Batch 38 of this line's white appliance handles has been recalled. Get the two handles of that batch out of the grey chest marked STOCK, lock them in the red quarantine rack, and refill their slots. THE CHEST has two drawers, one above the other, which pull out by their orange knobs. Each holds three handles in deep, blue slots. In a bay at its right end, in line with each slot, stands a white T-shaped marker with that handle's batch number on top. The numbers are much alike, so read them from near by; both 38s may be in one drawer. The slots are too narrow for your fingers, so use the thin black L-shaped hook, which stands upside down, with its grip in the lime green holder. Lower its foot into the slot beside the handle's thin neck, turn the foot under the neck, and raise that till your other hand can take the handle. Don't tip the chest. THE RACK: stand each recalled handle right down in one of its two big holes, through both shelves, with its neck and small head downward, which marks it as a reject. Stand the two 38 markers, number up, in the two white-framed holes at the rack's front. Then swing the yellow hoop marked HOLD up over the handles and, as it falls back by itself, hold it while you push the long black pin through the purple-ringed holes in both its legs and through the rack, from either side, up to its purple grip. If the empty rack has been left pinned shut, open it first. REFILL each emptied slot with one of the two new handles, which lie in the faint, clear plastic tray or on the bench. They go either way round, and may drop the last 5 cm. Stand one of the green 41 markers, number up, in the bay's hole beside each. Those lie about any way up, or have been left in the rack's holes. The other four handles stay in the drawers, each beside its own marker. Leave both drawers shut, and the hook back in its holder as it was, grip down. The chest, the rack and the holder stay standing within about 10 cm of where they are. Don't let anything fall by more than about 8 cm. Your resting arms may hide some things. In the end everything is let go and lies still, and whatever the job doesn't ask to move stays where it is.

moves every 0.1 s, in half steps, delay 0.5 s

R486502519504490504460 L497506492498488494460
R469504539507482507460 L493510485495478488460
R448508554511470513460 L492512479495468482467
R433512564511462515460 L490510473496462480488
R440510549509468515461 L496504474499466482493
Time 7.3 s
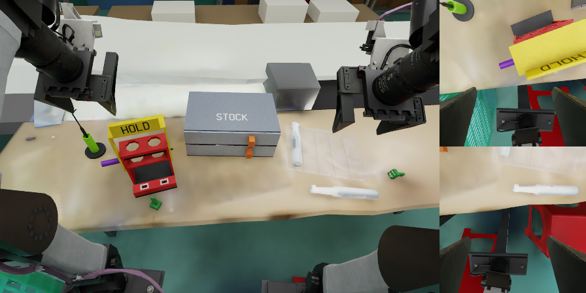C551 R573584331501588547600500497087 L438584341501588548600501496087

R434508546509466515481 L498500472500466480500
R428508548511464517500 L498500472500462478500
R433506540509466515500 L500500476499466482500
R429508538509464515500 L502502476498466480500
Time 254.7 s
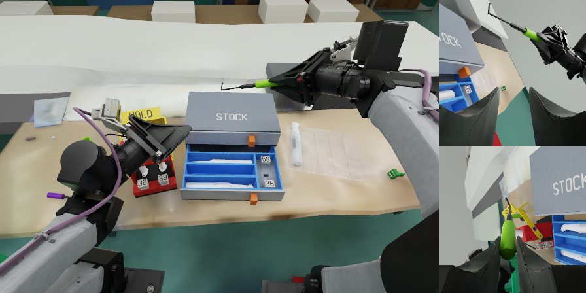C551 R533579363438533571538592490017 L487591336562480576524412458034

R457494463488480521490 L517442511498498474500
R465494467490482519490 L507448517498496480500
R469494470489484515490 L502450520503496486500
R473496470491484513490 L500450520507496489500
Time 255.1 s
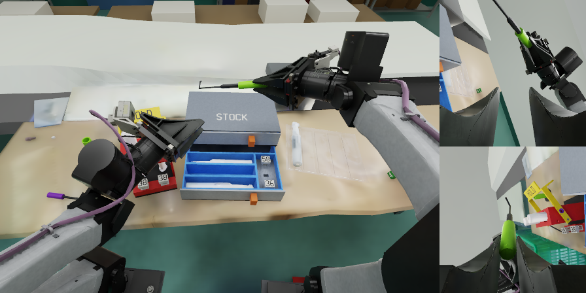C551 R524578359425525561522597487017 L494587336560478577508406468034

R474498472491484513490 L502452520507498491500
R476498472493486511490 L500452520507498491500
R474498472491486511490 L500452518509498493500
R478498476493488509490 L499454516509498493500
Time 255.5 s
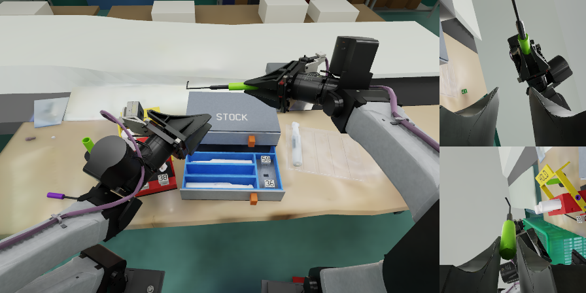C551 R519577356419520555514598485017 L497586338558478579499403474034

R482498479495490506490 L497458512510498495500
R487500483496492504490 L495458508510498495500
R489500483498492504490 L495460506510498495500
R489498485500492504490 L495460506510498495500
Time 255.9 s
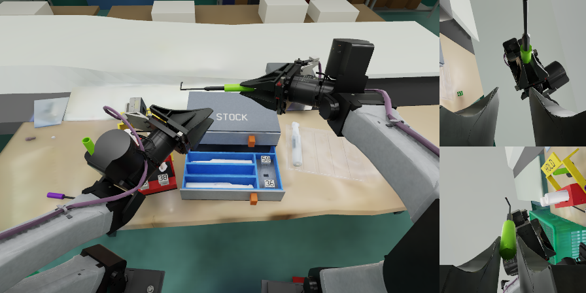C551 R516577354416518551510598482017 L498584341557478579496403476034

R489500485498492502490 L495460506510498495500
R493498489498494502490 L495460506510498495500
R495500492 L498468502508498497500
R498500496 L498484500
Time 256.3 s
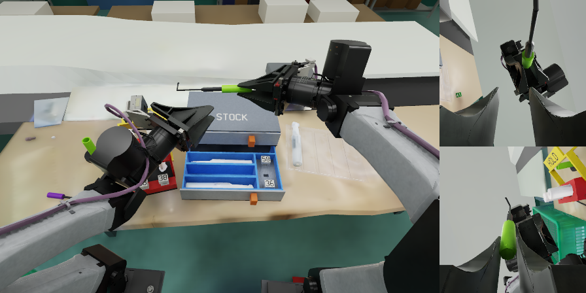C551 R515576353414517549508598480017 L498584342557478579496403476034

L500494500
hold
hold
hold
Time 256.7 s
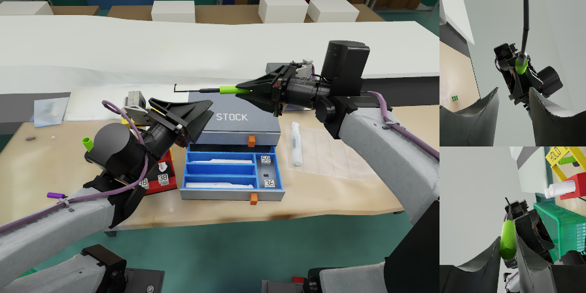C551 R514576351413516546507598480017 L498580343556475579494404473034

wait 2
L499496506
L499492514500502500500
L498492522
L500498526
L503500516
L503500512
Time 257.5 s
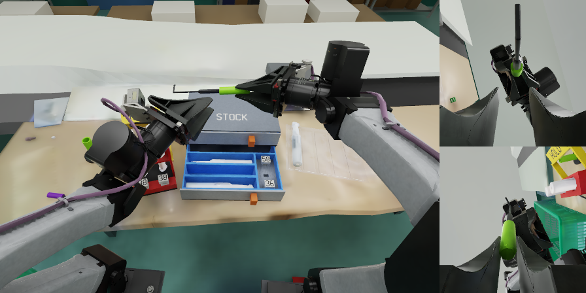C551 R514576351412516546507598480017 L498579343556474579494404472034

L501498512
L501498516
L501498516
L503498516
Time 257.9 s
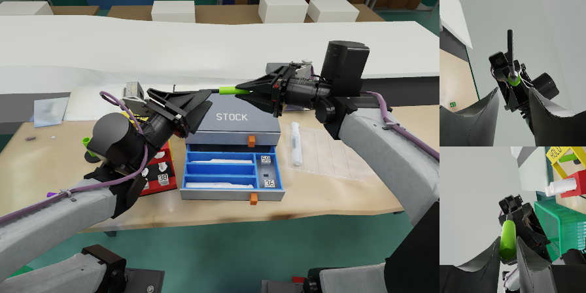C551 R514576351412516546507598480017 L497577347555474579495404472034

L501500514
L503502508
L502504504
hold
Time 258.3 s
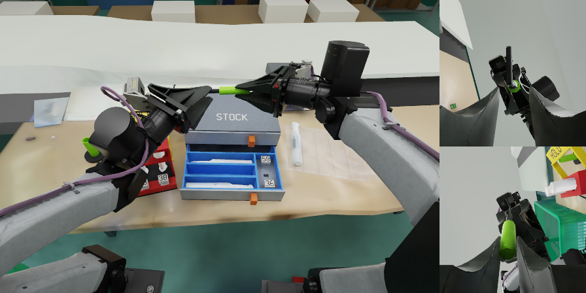C551 R514576351412516546507598480017 L497576349555474579495404472034

hold
hold
hold
hold
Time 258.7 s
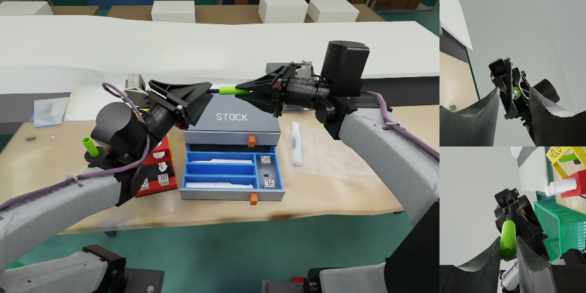C551 R514576351412516546507598480017 L497576351555474579495404472034

hold
hold
hold
L498500500500500500466
L498500500500500500466
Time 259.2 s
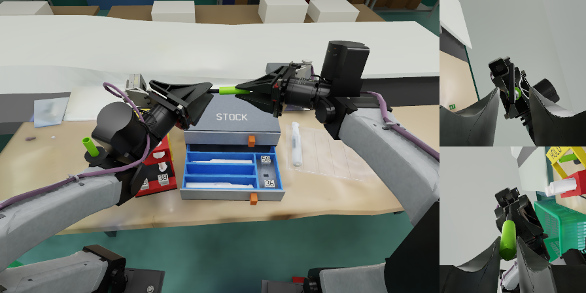C551 R514576351412516546507598480017 L498576351556474579494404472034

L500500500500500502485
L500500500500500502492
L500500500500500502492
L500500500500500502492
